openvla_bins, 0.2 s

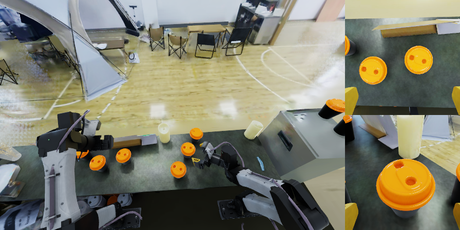R 148 219 785, -78 -17 60, 55 -64 53, 94. L -342 132 624, -2 24 97, 100 -7 4, 94. Camera 850, -2 -65 -76

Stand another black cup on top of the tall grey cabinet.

124 133 137 127 129 127 255 128 128 128 128 128 128 255
